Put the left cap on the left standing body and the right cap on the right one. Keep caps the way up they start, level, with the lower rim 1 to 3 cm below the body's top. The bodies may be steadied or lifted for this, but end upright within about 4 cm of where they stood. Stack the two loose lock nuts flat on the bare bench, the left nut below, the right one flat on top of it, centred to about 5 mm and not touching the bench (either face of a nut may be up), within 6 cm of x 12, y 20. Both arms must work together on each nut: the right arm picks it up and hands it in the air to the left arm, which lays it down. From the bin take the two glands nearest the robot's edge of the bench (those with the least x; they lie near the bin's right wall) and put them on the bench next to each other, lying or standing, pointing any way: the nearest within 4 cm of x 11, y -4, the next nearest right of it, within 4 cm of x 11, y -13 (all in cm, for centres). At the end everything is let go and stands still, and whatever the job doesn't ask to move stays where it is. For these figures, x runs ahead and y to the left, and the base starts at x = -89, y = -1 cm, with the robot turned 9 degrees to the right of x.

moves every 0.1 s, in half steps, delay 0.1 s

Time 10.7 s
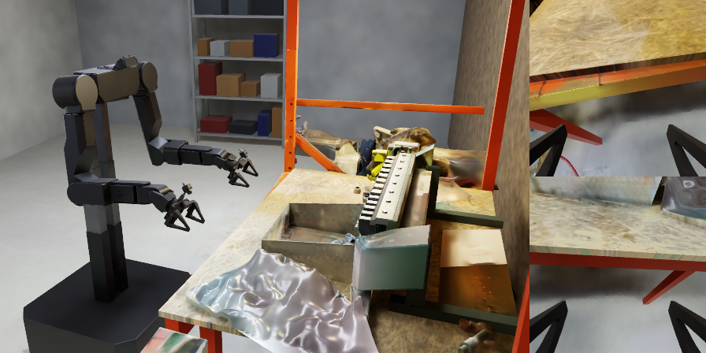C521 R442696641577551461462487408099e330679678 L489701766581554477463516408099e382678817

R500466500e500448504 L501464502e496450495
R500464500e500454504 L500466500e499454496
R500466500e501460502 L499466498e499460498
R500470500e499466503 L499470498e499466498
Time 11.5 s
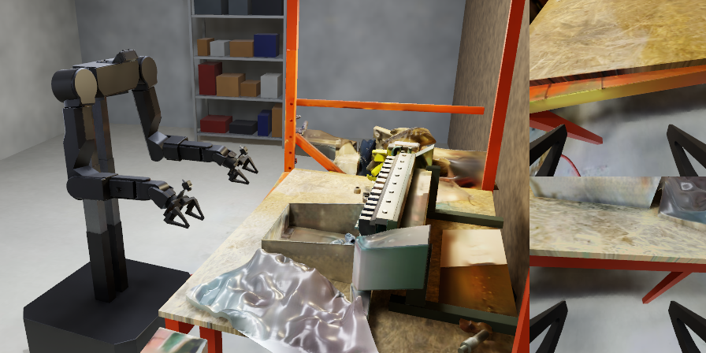C521 R442693641576551461462487409099e330673678 L489698766581554477463516408099e382673816

R503494501 L501496497
R503494501 L501496497
R503494501 L501496497
R503494501 L501496497
R502496499 L499496498
R500496500 L499496498
hold
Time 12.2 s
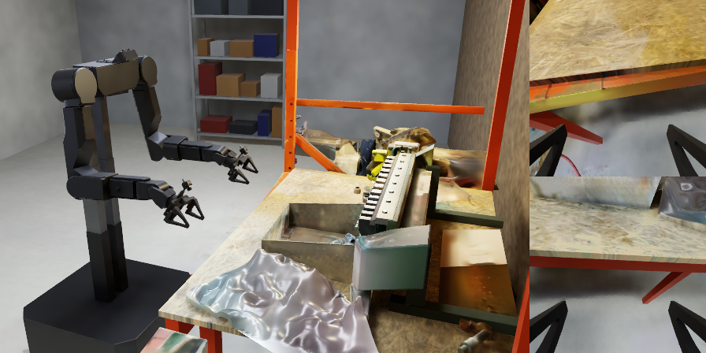C521 R442693641576551461462487409099e330673678 L489698766581554477463516408099e382673816

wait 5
L503494490500504500500e507496501
R502496499 L509482462497514499500e526492505
R502496499 L517460424495528498500e555482508
R502496499 L523436392499540496500e586470511
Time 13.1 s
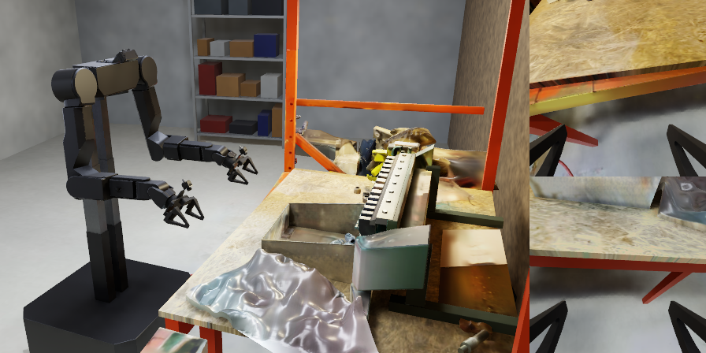C521 R442693641576551461462487409099e329673678 L488696760579553470457512410099e385672816

L523424390502550495500e610456521
L509424387507558495500e621442527
R500496500 L493434395514562497500e627428527
R502496499 L477444410519566499500e628414529
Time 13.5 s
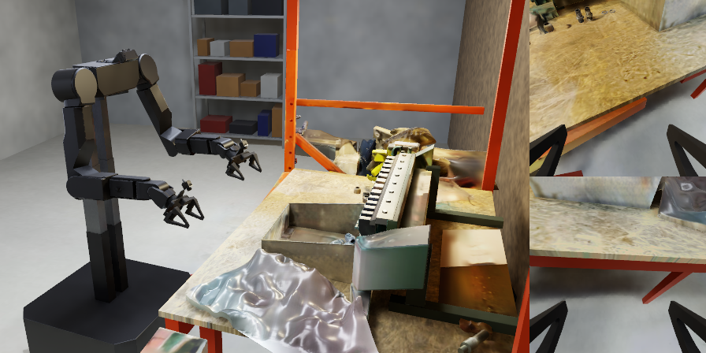C521 R442693641576551461462487409099e329673678 L488682733561552441426510433099e405664818

L471458443525562499500e622400531
L468476478532558500500e613388535
L467492513538554504500e601380537
L477498546539546506500e586378537
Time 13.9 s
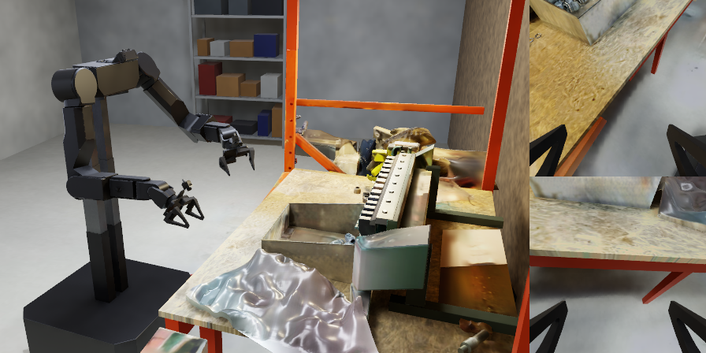C521 R442693641576551461462487409099e329673678 L477674719526563427404514477099e428646822

L488500572539538506500e568378540
L496502592539530506500e552384539
L503500598535522507500e537394539
L506496597529516508500e525408535
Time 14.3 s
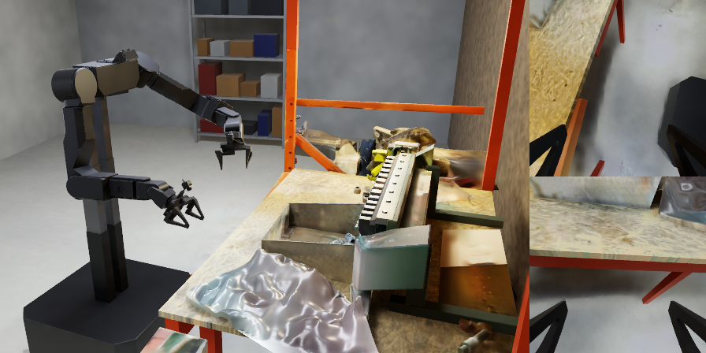C521 R442693641576551461462487409099e329673678 L470673729501580440401508509099e441624828

L510496589525510507500e516424530
L513496575519504505500e509442527
L514496552512500502500e503462518
L513496532506498500500e501480513
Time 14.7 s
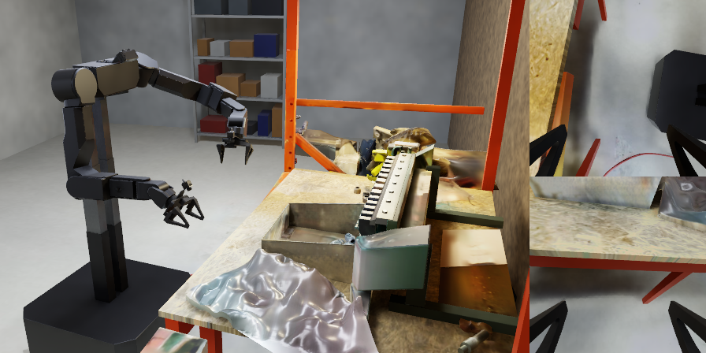C521 R442693641576551461462487409099e329673678 L469673742491587452402500519099e445612832

L513496521
L513496516
L512496514
L510496515
L510494515
L510494513
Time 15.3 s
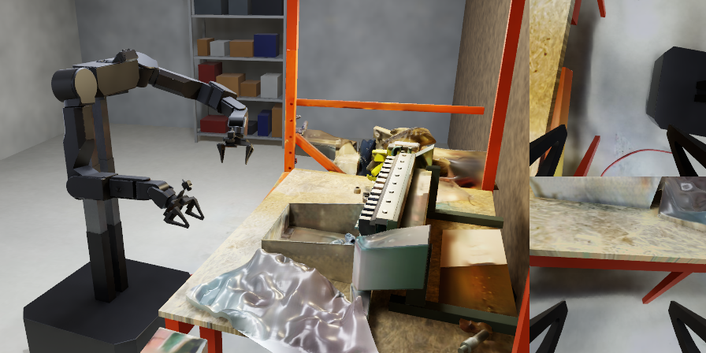C521 R442693641576551461462487409099e329673678 L469673743491588453402500519099e445610833

L508496510
L501498504
hold
hold
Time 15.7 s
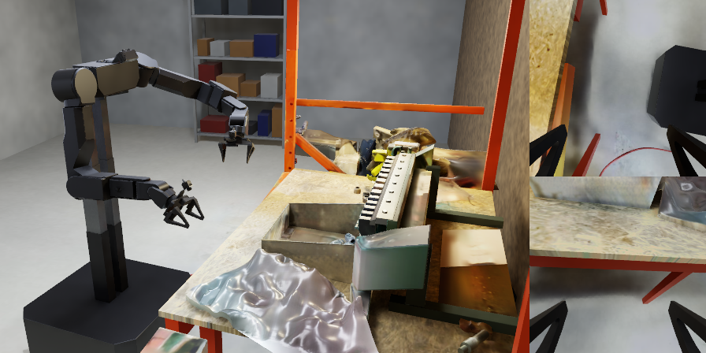C521 R442693641576551461462487409099e329673678 L470673745492588454402500518099e445610833

R496486517500488511500 L500498500500500500460
R493474531499476520500 L500498500500500500460
R495450530494470517491 L500498500500500500473
R494448524494470517491 L500498500500500500494
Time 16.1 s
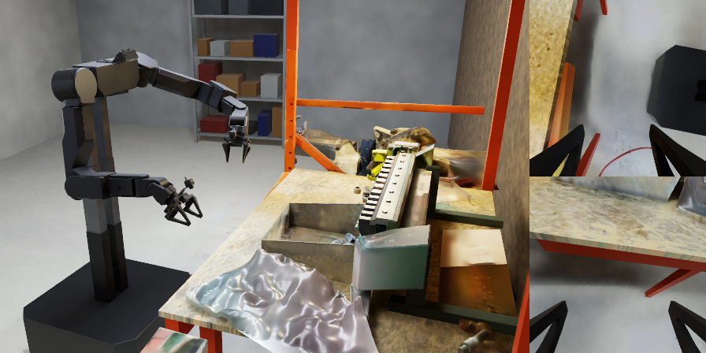C521 R440693647574560470474484405097e329672675 L470673745492588454402500518060e445610833

R500446526496470517491
R500444526494472517500
R498446529494472517493
R499448530496470517495
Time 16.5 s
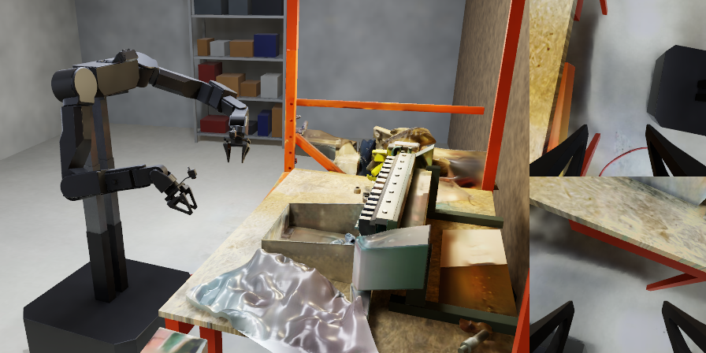C521 R438686654567572485499481402085e330669666 L470673745492588454402500518056e445610833

R500450528496470517493
R499452524494472517495
R498454527494472517492
R497454531497470519495
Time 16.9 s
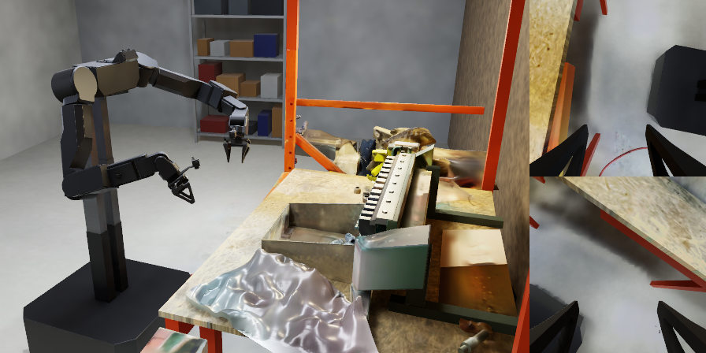C521 R437679661556582498523482404075e335664658 L470673745492588454402500518056e445610833

R498454529497470519493e539454441
R499454524494472517495e542444432
R493460520491470521493
R494460528496470521495
